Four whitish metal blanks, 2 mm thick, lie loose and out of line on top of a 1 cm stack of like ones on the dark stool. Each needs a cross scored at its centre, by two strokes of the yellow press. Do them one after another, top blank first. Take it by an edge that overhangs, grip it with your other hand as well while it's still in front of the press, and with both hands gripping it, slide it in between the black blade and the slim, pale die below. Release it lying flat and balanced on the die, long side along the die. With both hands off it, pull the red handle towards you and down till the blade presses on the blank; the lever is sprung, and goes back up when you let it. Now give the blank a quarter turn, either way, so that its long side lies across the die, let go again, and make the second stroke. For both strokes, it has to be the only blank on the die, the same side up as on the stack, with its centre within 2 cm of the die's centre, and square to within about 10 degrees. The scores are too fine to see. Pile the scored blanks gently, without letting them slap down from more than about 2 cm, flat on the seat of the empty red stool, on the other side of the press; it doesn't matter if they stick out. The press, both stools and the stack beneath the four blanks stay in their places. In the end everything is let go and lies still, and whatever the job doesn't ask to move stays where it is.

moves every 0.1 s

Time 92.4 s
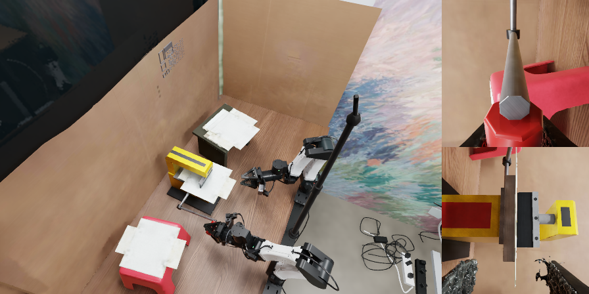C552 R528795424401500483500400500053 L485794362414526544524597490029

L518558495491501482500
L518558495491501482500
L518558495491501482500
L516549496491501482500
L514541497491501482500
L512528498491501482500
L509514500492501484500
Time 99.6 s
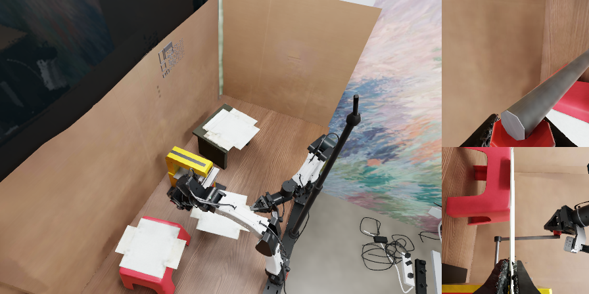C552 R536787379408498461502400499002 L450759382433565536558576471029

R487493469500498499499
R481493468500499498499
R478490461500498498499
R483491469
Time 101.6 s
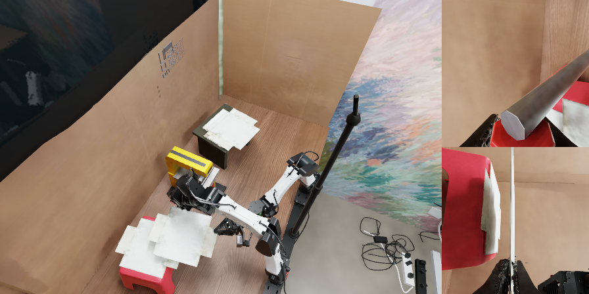C552 R493775350407499463502400499002 L450759382433565536558576471029

R462504500499502499499
R459504499499502500499
R452504499499503500499
R463506501
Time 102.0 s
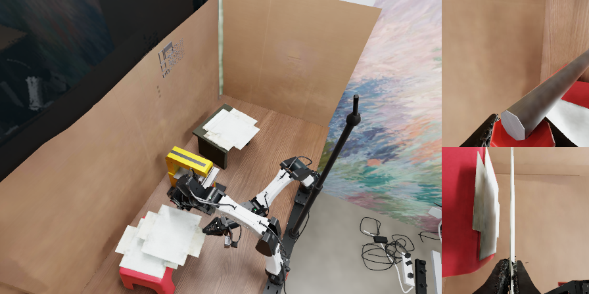C552 R483775351406498466502400499002 L450759382433565536558576471029

R463509503500502499499
R460509503500503499499
R456510502499503500499
R466510504
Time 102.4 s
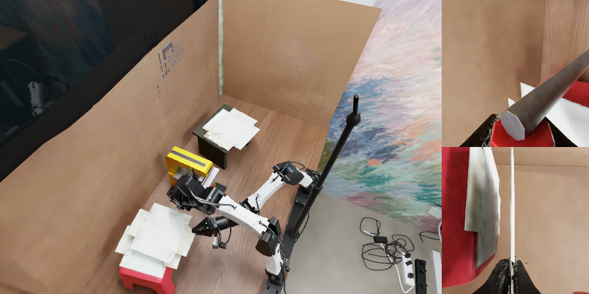C552 R472777352404498471502400499002 L450759382433565536558576471029

R473515504500501499499
R477516502500501499499
R478516500
R481517500
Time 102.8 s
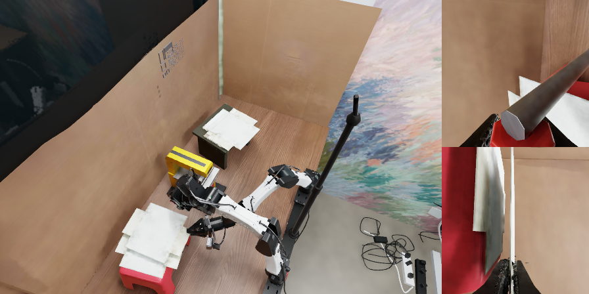C552 R466782353404499473502400499002 L450759382433565536558576471029

R485512501
R488510501
R490507500
R491507500499499500499
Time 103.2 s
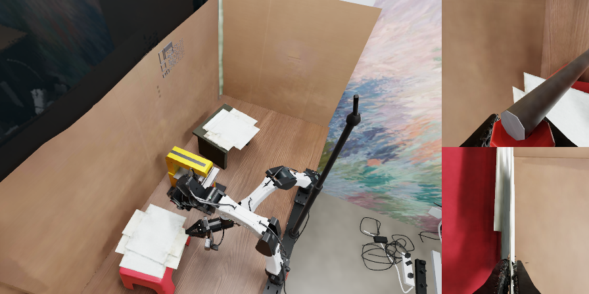C552 R464786354404500474500400499002 L450759382433565536558576471029

R491509500
R491510500
R491511500
R491509500
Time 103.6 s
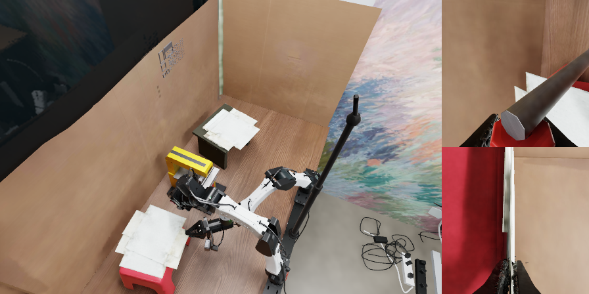C552 R464787353404500474500400499002 L450759382433565536558576471029

R492508500
R492507500
R492507500
R492507501
R492507500
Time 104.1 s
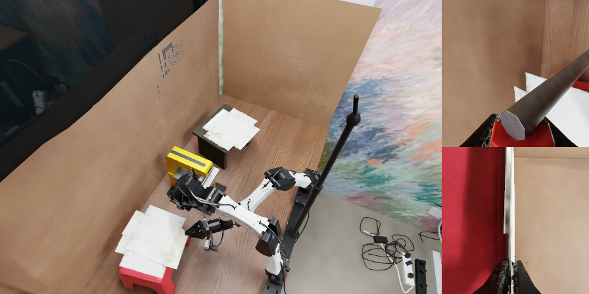C552 R463788353404499473501400499002 L450759382433565536558576471029

R493506501
R496506501
R498505501
R499505500
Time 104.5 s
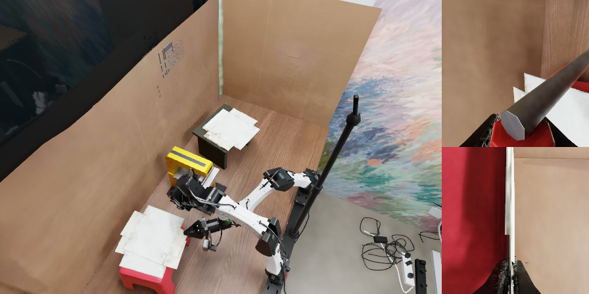C552 R462788353404499473501400500002 L450759382433565536558576471029

R499505500
R500504500
R500504500
R500504501
R500504501
R500504500
R500504500
R500503500
R500503500
R500503500
R500503500
R500503500
R500503500
R500503501
R500503501
R500503500500501499540
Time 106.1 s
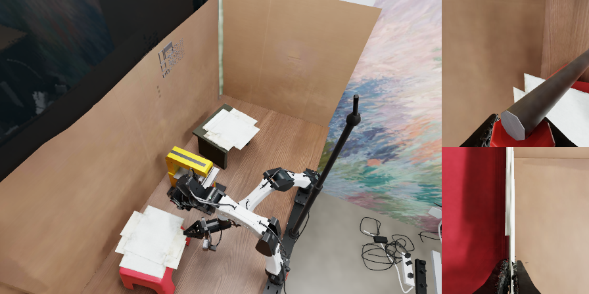C552 R462788353404499473501400500010 L450759382433565536558576471029

R500503500500500499540
R500502500500500499540
R501504500500500499540
R509500503500500499533
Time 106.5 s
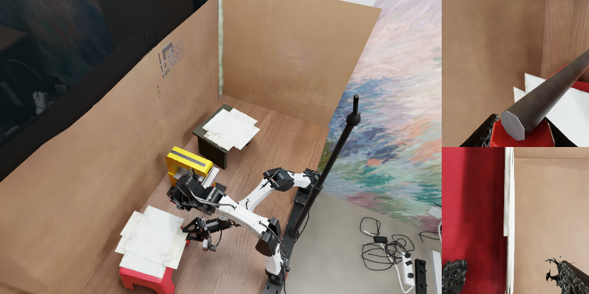C552 R462788353404499473501400500069 L450759382433565536558576471029

R518494506500500499514
R530491513
R537475520
R537462521497501504500
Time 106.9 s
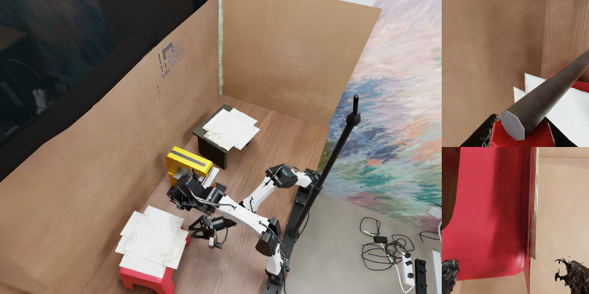C552 R469792358404504473496400497083 L450759382433565536558576471029

R534464526497501504500
R532474532497502502500
R532483535
R522487526
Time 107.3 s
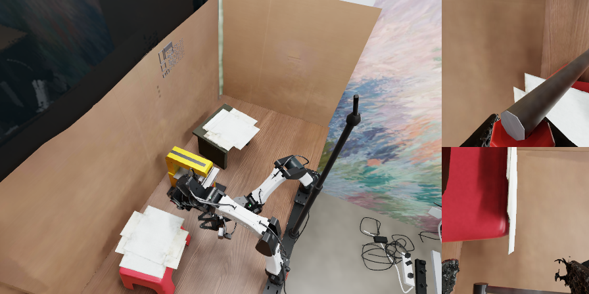C552 R479786367403503475497400498083 L450759382433565536558576471029

R521485527
R524486529498500501500
R528486535498500501500
R521483525498500502500
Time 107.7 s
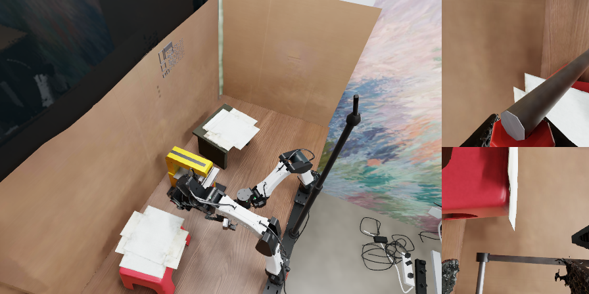C552 R484785377403504478497400497083 L450759382433565536558576471029

R522484525498500502500
R525488528
R528490535498500501500
R521488525
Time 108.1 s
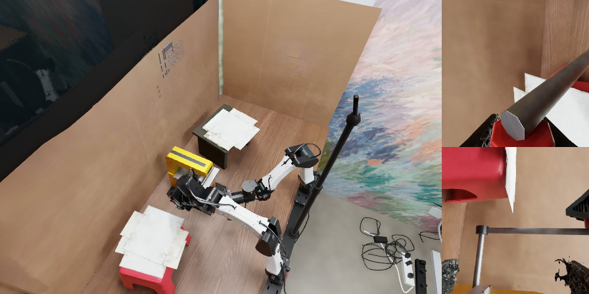C552 R490783388402504480496400498083 L450759382433565536558576471029

R522489523
R525492526498499501500
R528492533498500500500
R521490523
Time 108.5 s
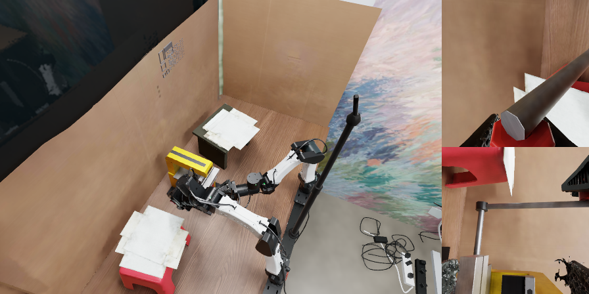C552 R495781398402503483497400498083 L450759382433565536558576471029

R522492522498499501500
R525498526499500500500
R529500534
R522497522
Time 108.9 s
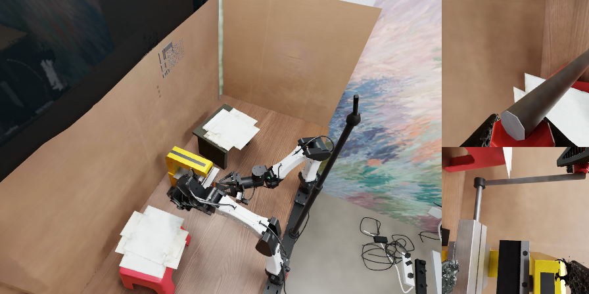C552 R501780408401503486497400499083 L450759382433565536558576471029

R523497520499499500500
R526500523499500500500
R530501531499501500500
R522500521
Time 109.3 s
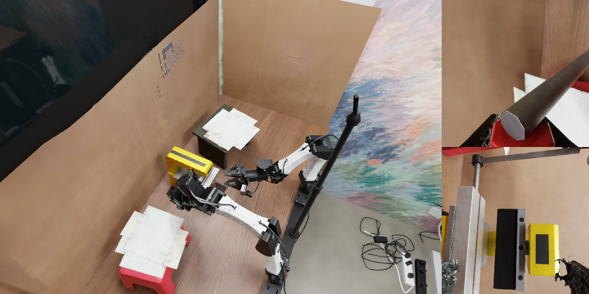C552 R507779418401502489498400499083 L450759382433565536558576471029

R522501519499500499500
R525504523499500499500
R530503531499501499500
R523503518
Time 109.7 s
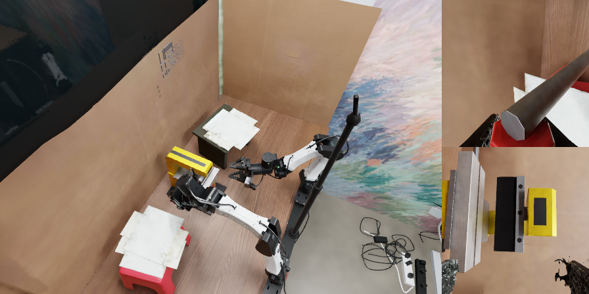C552 R513778427400502494498400499083 L450759382433565536558576471029

R523503516499499500500
R525506520500500499500
R529507529500502499500
R522504516
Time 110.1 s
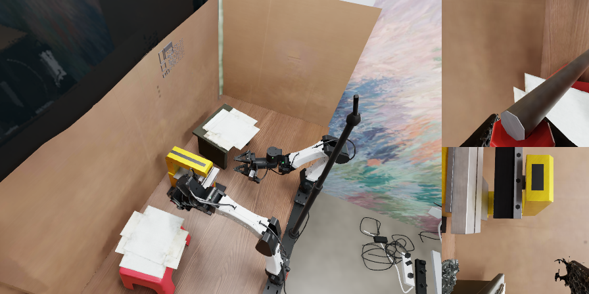C552 R520777438400501499499400500083 L450759382433565536558576471029

R522506514500500500500
R525509519499502499500
R530509527499504499500
R523506516
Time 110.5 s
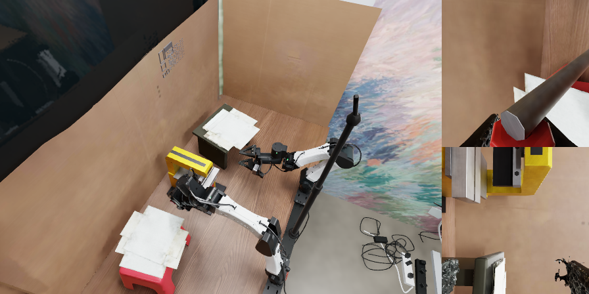C552 R527777448400501506499400500083 L450759382433565536558576471029

R522507514500501499470
R525509518499502499470
R529509525500505499486
R522508514
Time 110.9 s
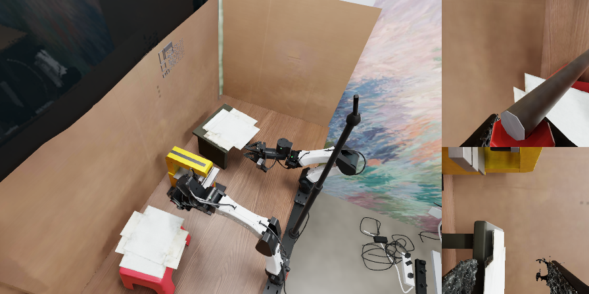C552 R533777457401500513500400500054 L450759382433565536558576471029

R522509512499502499500
R525511516499503499500
R529511523499505499500
R520510513
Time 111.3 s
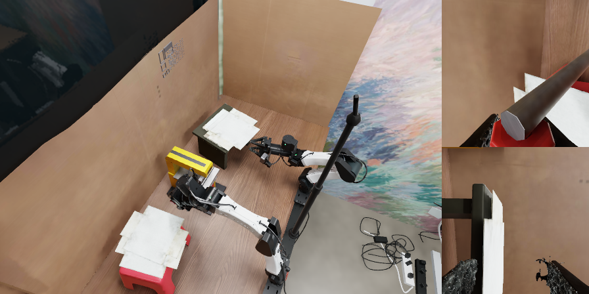C552 R541776466402499522501400499054 L450759382433565536558576471029

R518511509499501499500
R518511508499501499500
R519511510499503499500
R516509507499502499500
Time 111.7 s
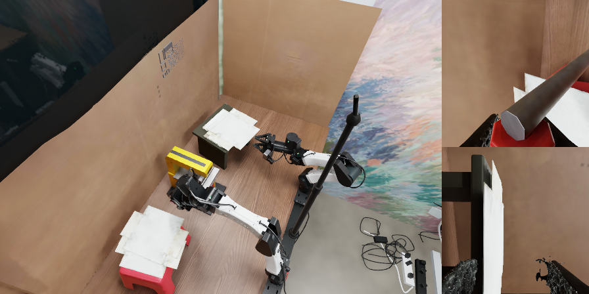C552 R547776474404498529501400498054 L450759382433565536558576471029

R513510504
R509511499
R507511497498499499500
R507511497
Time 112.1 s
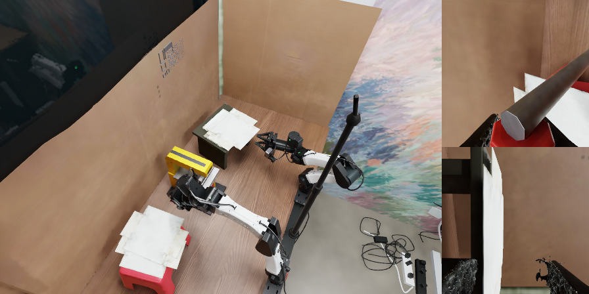C552 R550777476405498531501400498054 L450759382433565536558576471029

R508511499498501499500
R508510500
R508510500498501499500
R508510500
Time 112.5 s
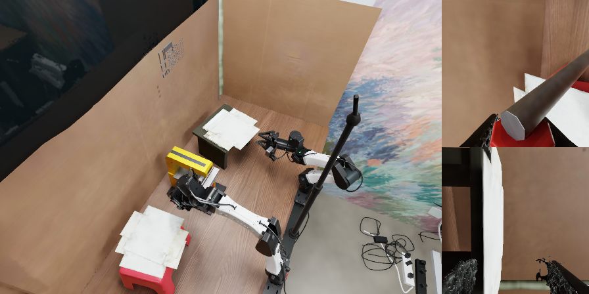C552 R552777479406498534501400498054 L450759382433565536558576471029

R505510497
R503510495
R502510493
R502510494
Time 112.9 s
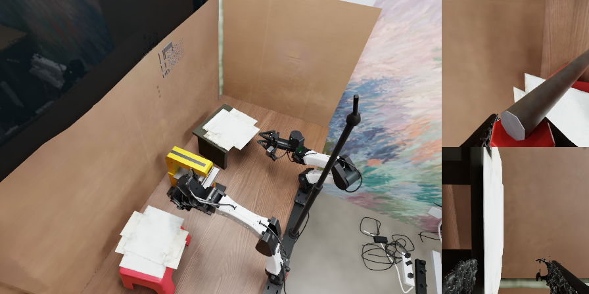C552 R553777479406498534501400498054 L450759382433565536558576471029

R502510494
R502510494
R502508495
R501505497
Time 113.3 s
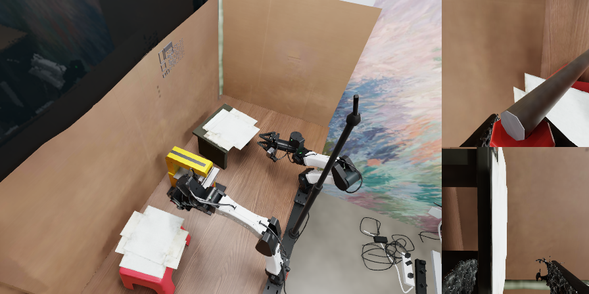C552 R553779478406499533500400499054 L450759382433565536558576471029

R500503499
hold
hold
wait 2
R497503503
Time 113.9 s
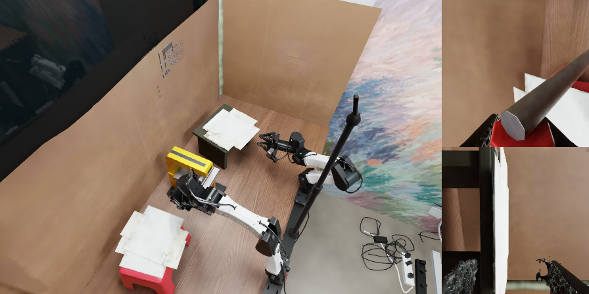C552 R553779478405500533500400500054 L450759382433565536558576471029

R493505505500501500500
R485510509
R479514512
R475513514
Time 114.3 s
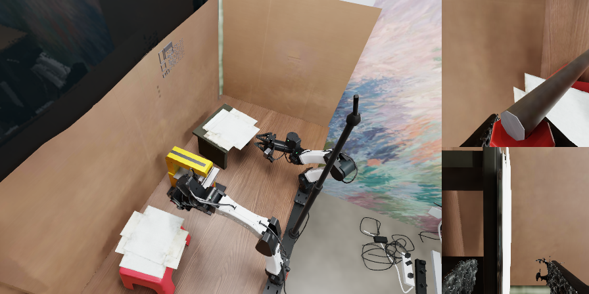C552 R548784480405500531500400501054 L450759382433565536558576471029

R473508515500503500500
R476495514502503502480
R479488514503503503480
R486486511503503503460
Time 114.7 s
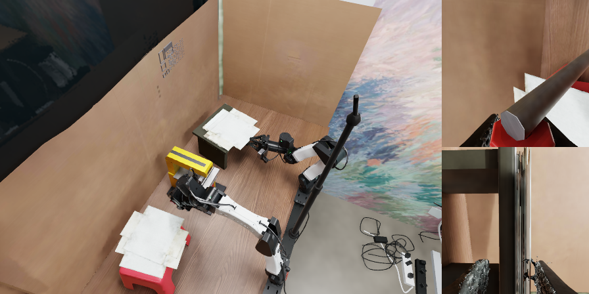C552 R542787482405501531499400502024 L450759382433565536558576471029

R491487508503502502465
R496487505501502501486
R500487504
R500476504502502500500
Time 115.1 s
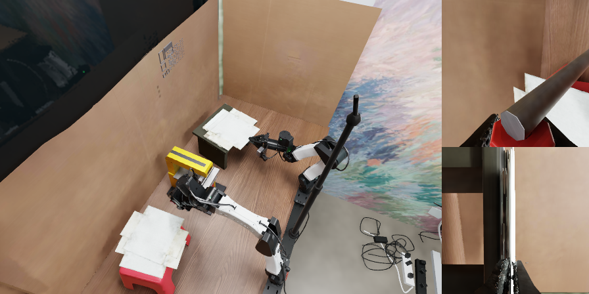C552 R541784483405500531500400501002 L450759382433565536558576471029

R499469503503502501500
R498472503503502502499
R498475504504502504499
R498477505505502504499
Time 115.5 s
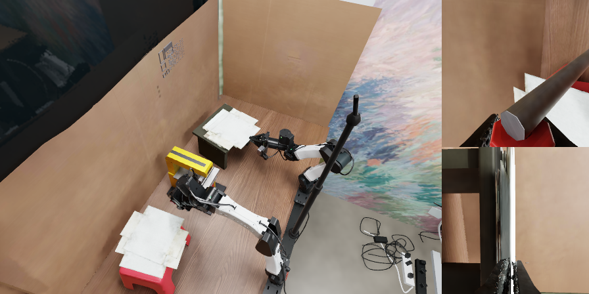C552 R541782482405504531497400503002 L450759382433565536558576471029

R497477505505502504499
R497477505505502504499
R497477505505502504499
R498478505505502504499
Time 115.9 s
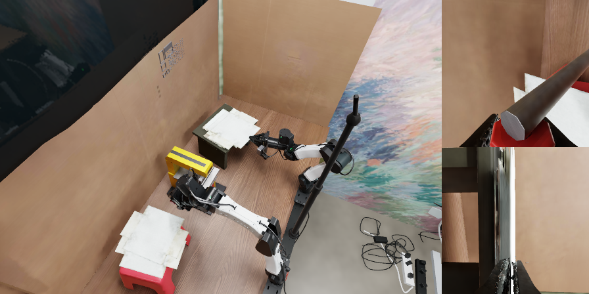C552 R541781483405504532497400504002 L450759382433565536558576471029

R498479503505501504499
R498481502505500504499
R499486500504500503499
R499492499503500502499
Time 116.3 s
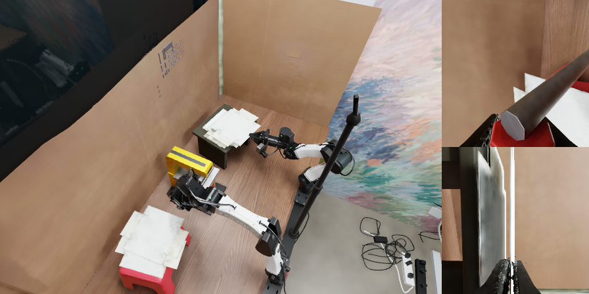C552 R541777484406501533500400501002 L450759382433565536558576471029

R500496498
R500498499
hold
hold
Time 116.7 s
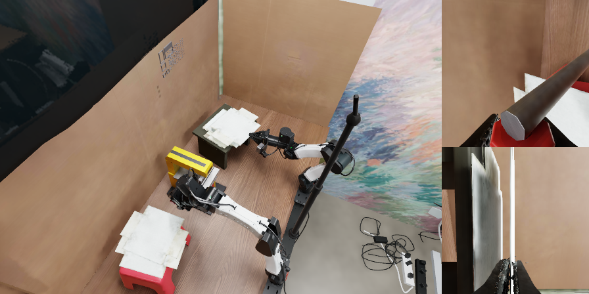C552 R541776484406499533501400499002 L450759382433565536558576471029

hold
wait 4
R504501494500502499499 L500500500500500500535
R508500488500505499499 L500500500500500500535
R514500476499507500499 L506496497500500500516
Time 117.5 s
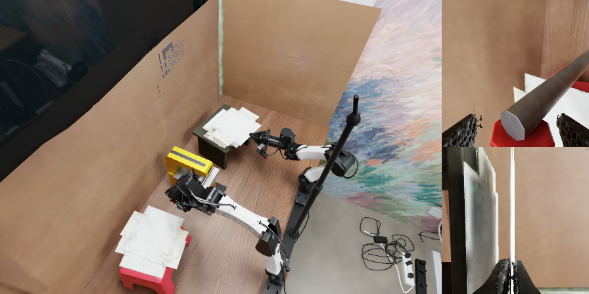C552 R541774481406498534502400499002 L450759382433565536558576471063

R518504469499509499499 L513491494
R517510476498508498499 L514489493
R517510478498509498499 L521482490502501502500
R518511478498510498499 L527477488503502504500
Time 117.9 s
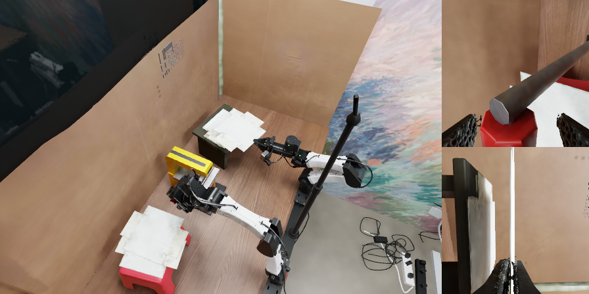C552 R546772467407497537503400498002 L453758380433566535559575471063

R518512475498509497499 L531476488503503504500
R519510476498509498499 L530480491505507507500
R519510476498510498499 L528486494507511509500
R516512485498510498499 L524493495506510506500
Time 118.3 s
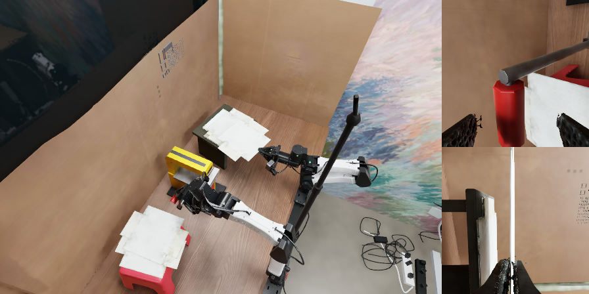C552 R550770453407495536504400498002 L461753378431558543551581472063

R515514488498510497499 L525498494507513508500
R515517486498510495499 L526500494509516511500
R515519479499508495499 L533509492510519512500
R515516478499508496499 L538513493511520512500
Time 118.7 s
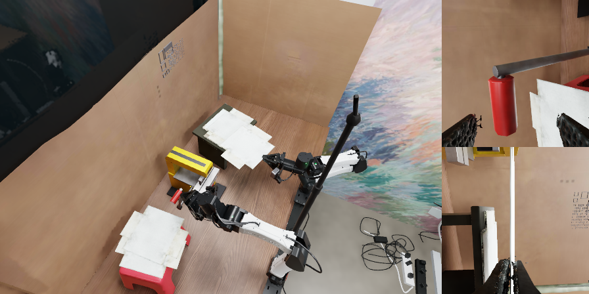C552 R554770441406495534506400500002 L467753375430542557535591476063

R514519480500509496499 L542522495511521511500
R512523480501509494499 L543527496510521509500
R508523489502509494499 L535523498507517505500
R505525485503507494499 L533522498506516504500
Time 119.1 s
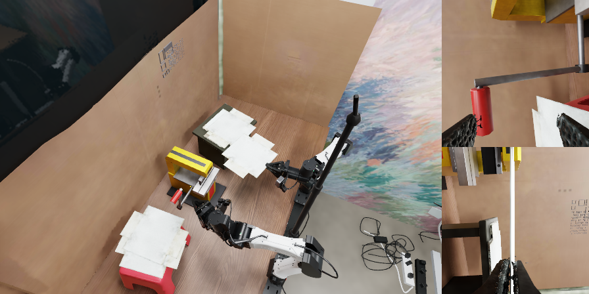C552 R557771431405495532506400502002 L476760373436530571522595480063

R502525478503503495499 L533521497507515506500
R500528467505499494499 L536525494507515505500
R499527477506499493499 L528519497505512503500
R497528478507499494499 L530520497505513502491
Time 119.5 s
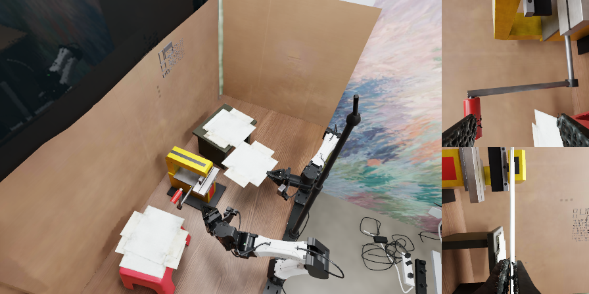C552 R557773420405496530505400505002 L484767371444519581512598486061

R494526476505498496499 L534523495506513504491
R492530468507495495499 L540529493507514503495
R490535466509493494499 L543530494507515502500
R489535468508493495499 L544530495506515500500
